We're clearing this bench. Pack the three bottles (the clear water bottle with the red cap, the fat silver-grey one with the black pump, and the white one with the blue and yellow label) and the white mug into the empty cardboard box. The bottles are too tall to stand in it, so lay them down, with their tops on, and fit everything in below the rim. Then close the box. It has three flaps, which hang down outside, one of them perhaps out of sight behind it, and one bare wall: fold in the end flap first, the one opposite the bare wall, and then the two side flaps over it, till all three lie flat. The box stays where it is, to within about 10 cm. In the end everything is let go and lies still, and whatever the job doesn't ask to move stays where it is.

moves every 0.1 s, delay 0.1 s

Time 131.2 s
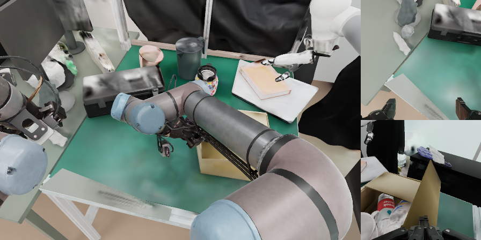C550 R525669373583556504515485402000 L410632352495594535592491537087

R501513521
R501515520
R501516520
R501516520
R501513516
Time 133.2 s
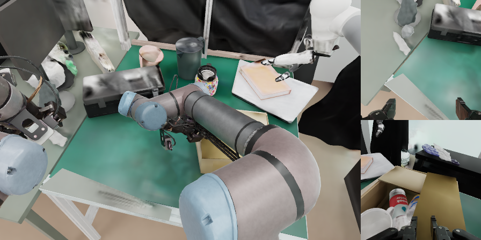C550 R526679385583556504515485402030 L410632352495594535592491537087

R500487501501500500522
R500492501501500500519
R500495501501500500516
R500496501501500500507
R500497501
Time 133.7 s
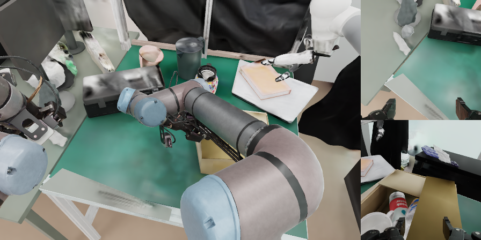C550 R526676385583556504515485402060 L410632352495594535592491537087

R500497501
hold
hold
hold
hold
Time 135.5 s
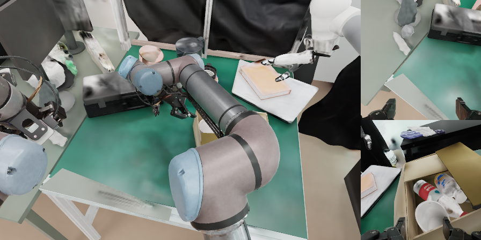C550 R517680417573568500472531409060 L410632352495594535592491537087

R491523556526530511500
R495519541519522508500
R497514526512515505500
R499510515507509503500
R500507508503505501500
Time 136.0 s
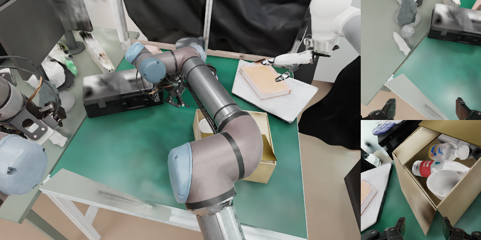C550 R514685433566575499445548432060 L410632352495594535592491537087

R500505504
R500504502
R501504501
R501503500
R501502500
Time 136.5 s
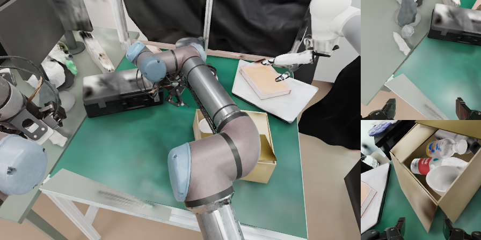C550 R514686434566575498442549434060 L410632352495594535592491537087

hold
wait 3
R503505501
R506510502
R509514503
R511516504
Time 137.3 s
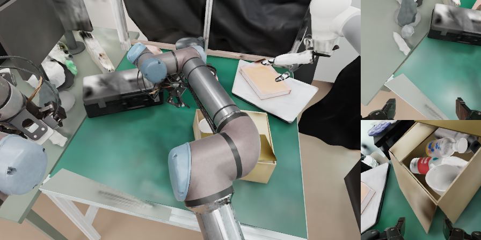C550 R515688434566575498442548434060 L410632352495594535592491537087

R512516505
R509511504
R510512504
R510512504
R511514504
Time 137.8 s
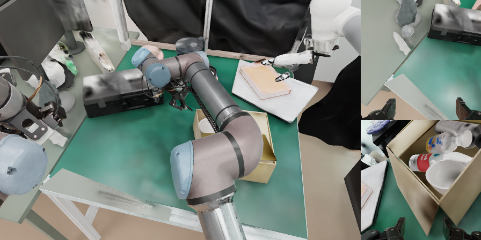C550 R518694436566575498442548434060 L410632352495594535592491537087

R512516505
R513517505
R510512504
R510511504
R509511504
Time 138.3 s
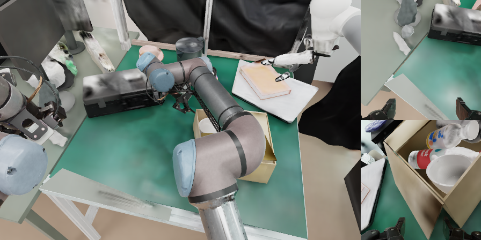C550 R522699437566575498442548434060 L410632352495594535592491537087

R510511504
R511512505
R512512506
R513513506
R514514507
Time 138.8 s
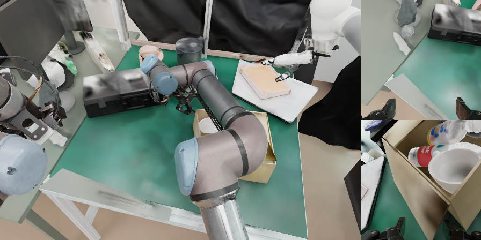C550 R525702438566575498442549434060 L410632352495594535592491537087

R515515508
R515517509
R515516509
R511510512501498500500
R508503515501497499500
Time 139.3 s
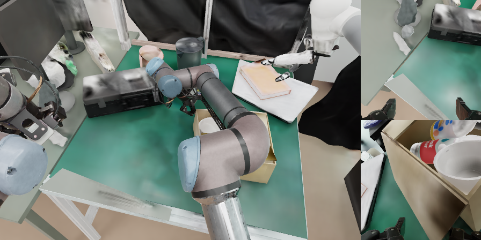C550 R529706440566575498442549434060 L410632352495594535592491537087

R505497518501496498500
R503495517501497498500
R503491518501496498500
R502489518501496497500
R501486518501495497500
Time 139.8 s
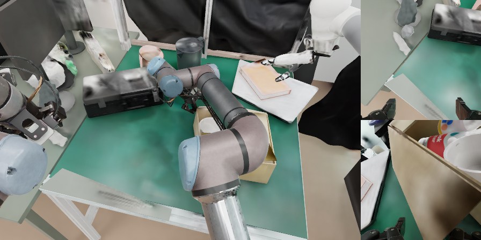C550 R530706445567575501445550433060 L410632352495594535592491537087

R501484519501494496500
R500485517501495496500
R500484516501494496500
R499482514501494496500
R499480513501494497500
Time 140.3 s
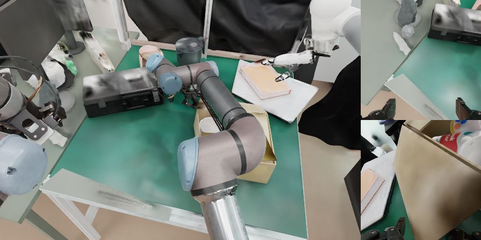C550 R531702450569572506451552430060 L410632352495594535592491537087

R499479513501494497500
R499481512501494497500
R499480510501494497500
R499479508501494496500
R499477507502494496500
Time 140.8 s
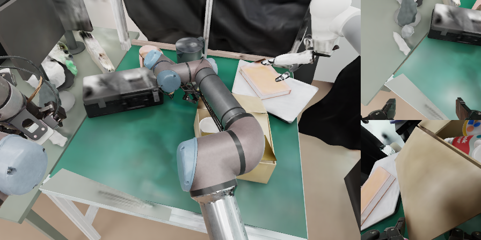C550 R531696454571570511458554427060 L410632352495594535592491537087

R499473506502494496500
R499473505502494497500
R499474502501495497500
R499473500501496498500
R499471499501497499500
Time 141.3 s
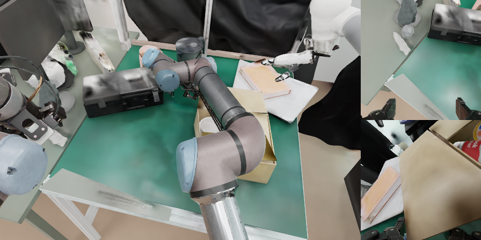C550 R531691455573567515463556426060 L410632352495594535592491537087

R499471497
R499474497501498499500
R497479492501499499460
R495484487501499499460
R493488482501499500460
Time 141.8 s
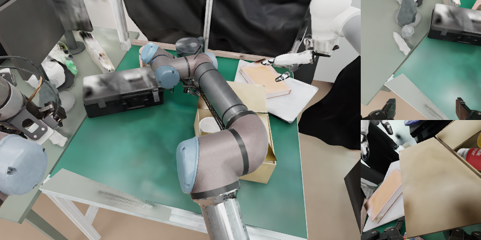C550 R531684454573566517466557425060 L410632352495594535592491537087

R492491479
R492492478501500500460
R500500500500500500460
R500500500500500500460
R500501499500500500461
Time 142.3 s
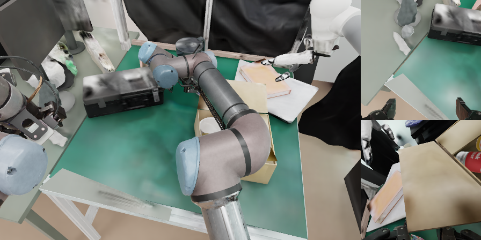C550 R530680452573566518466558426039 L410632352495594535592491537087

R500502499500500500461
R500501498500500500462
R500501498
R500501498
R500501498
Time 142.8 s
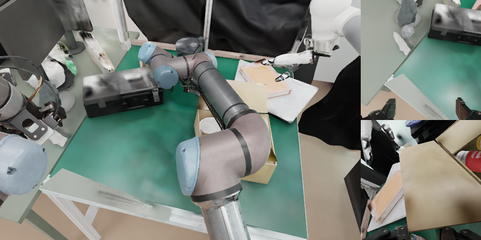C550 R530680452573566519466559426038 L410632352495594535592491537087

R500502498
R501500502499500500528
R501498506499500500528
R506496507499500500528
R511494508499500500529
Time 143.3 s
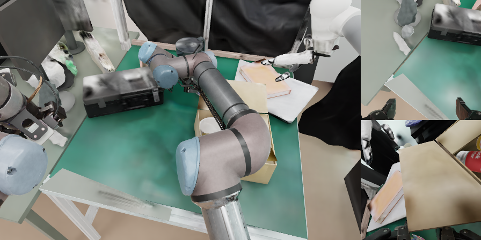C550 R530680453573566518466558426034 L410632352495594535592491537087

R511489502500500500532
R509485497500500500516
R505481492
R504479491
R503479488
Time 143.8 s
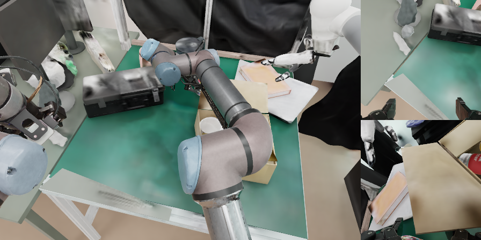C550 R532678453573566518466558426066 L410632352495594535592491537087

R502480486
R501480484
R500480482
R500480482
R500482480
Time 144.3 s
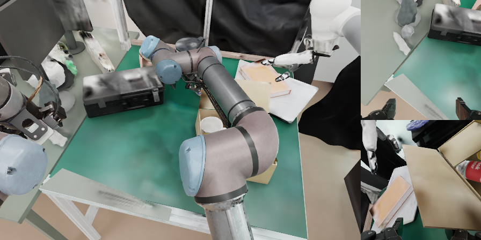C550 R533673449573566518466558426066 L410632352495594535592491537087

R500483479
R500485478
R500486477
R499487477
R499489481
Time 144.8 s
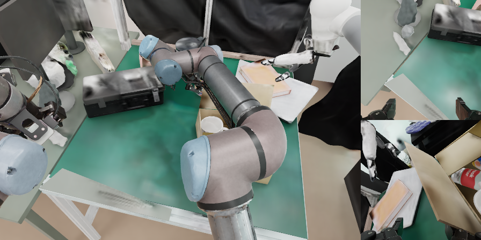C550 R533669442573566518466558426066 L410632352495594535592491537087

R498493481501500500460
R496496480501500500460
R495500479501500500460
R494501478
R493503477500500500460
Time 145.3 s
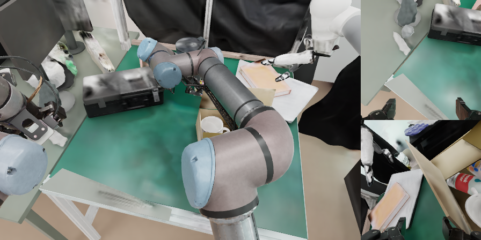C550 R532668437573566518466558426050 L410632352495594535592491537087

R495502480500500500460
R493502480500500500472
R493503480500500500474
R493503479501500500477
R493504477501500500488
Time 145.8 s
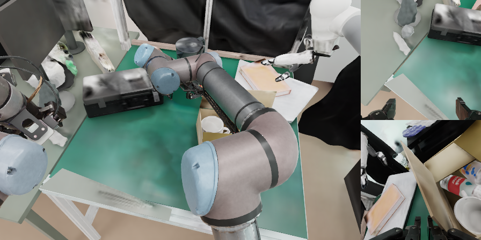C550 R530669430573566518466558426007 L410632352495594535592491537087

R493504477
R494503480
R495502480
R496502479
R497502477
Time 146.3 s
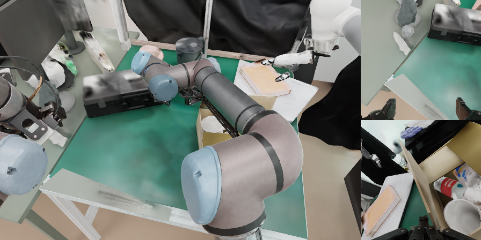C550 R528671424573566518466558426000 L410632352495594535592491537087

R498503476
R498503476
R498503475
R498502480
R498504480
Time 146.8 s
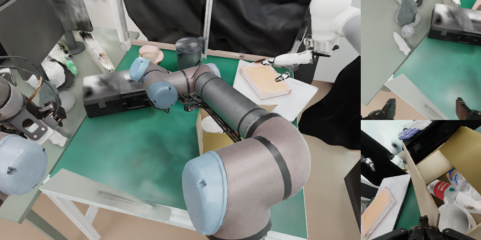C550 R527673417573566518466558426000 L410632352495594535592491537087

R499505481
R499507480
R499508479
R499509478
R499508481
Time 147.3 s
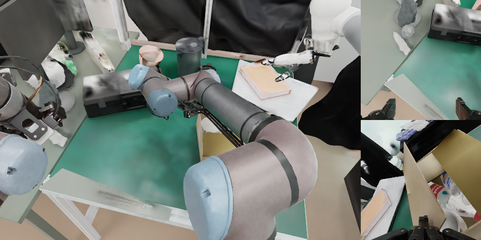C550 R527675411573566518466558426000 L410632352495594535592491537087

R499509483
R499510484
R499511485
R499512486
R499511487
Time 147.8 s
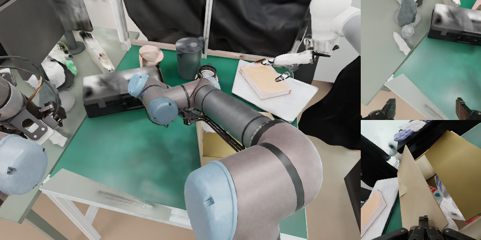C550 R527678406573566518466558426000 L410632352495594535592491537087

R499511488
R499510489
R498508491
R498506493
R499499495
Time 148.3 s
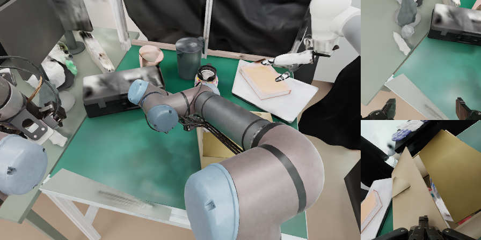C550 R527682403573566518466558426000 L410632352495594535592491537087

R499493497
R499486498
R499480499
R499478499
R499482500
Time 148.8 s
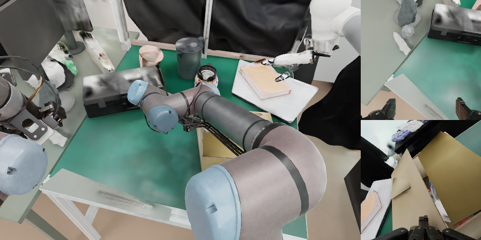C550 R527681402573566518466558426000 L410632352495594535592491537087

R499487500
R499491500
R499494500
R499496500
R499497500
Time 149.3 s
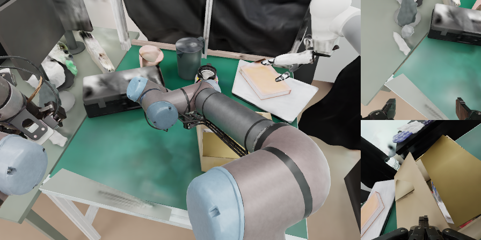C550 R527677402573566518466558426000 L410632352495594535592491537087

R499498500
hold
hold
hold
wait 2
R499495498500500500540
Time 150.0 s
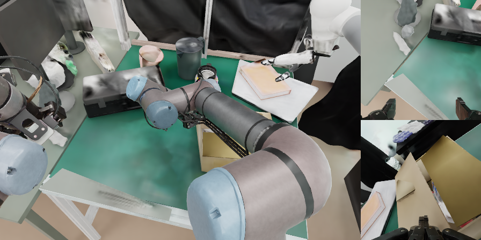C550 R526677402573566518466558426000 L410632352495594535592491537087

R497490497500500500540
R496484495500500500540
R495480495500500500540
R495478494500500500540
R495478494500500500540
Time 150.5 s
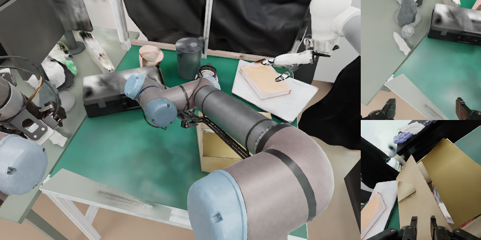C550 R525673401573566518466558426030 L410632352495594535592491537087

R494478494500500500540
R494477494500500500540
R494477494500500500540
R494477494500500500534
R494476493500500500519
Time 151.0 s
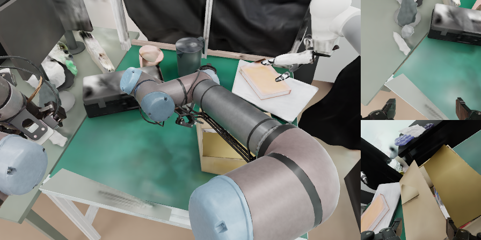C550 R524667399573566518466558426074 L410632352495594535592491537087

R495477494500500500508
R495477494500500500506
R495477494
R494477493
R494477493
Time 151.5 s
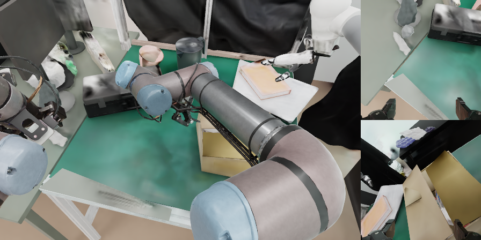C550 R522659397573566518466558426087 L410632352495594535592491537087

R494477493
R494478494
R496483495
R497489497
R499493498
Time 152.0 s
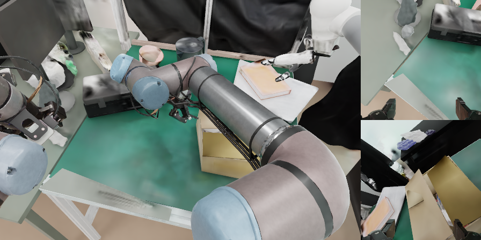C550 R520653396573566518466558426087 L410632352495594535592491537087

R500497499
hold
hold
hold
hold
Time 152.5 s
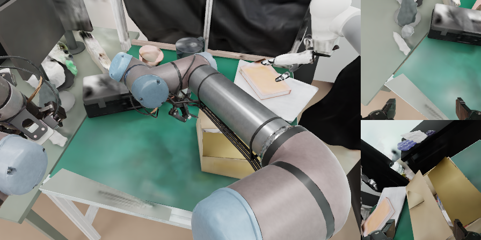C550 R520652395573566518466558426087 L410632352495594535592491537087

hold
hold
hold
hold
hold
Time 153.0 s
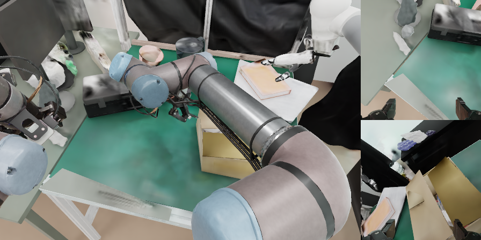C550 R520652395573566518466558426087 L410632352495594535592491537087

hold
hold
hold
hold
hold
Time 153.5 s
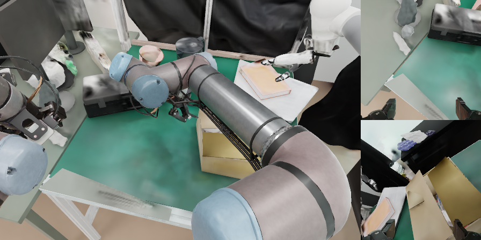C550 R520652395573566518466558426087 L410632352495594535592491537087

done
